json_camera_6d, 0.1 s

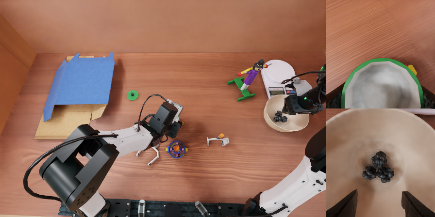R 508 10 706, 6 35 93, 100 -6 -4, 49. L 41 55 769, 37 -12 92, 84 47 -27, 57. Camera 752, -4 -44 -90
{"right": {"position": [0.508, 0.010, 0.706], "rotation": [-0.043, -0.933, 0.357, 0.997, -0.064, -0.045], "gripper": 0.049}, "left": {"position": [0.041, 0.055, 0.769], "rotation": [0.400, -0.876, -0.271, 0.840, 0.468, -0.275], "gripper": 0.057}}

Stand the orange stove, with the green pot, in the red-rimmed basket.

{"right": {"position": [0.506, 0.012, 0.723], "rotation": [0.016, -0.933, 0.360, 0.999, 0.002, -0.040], "gripper": 0.041}, "left": {"position": [0.041, 0.055, 0.769], "rotation": [0.400, -0.876, -0.271, 0.840, 0.468, -0.275], "gripper": 0.071}}
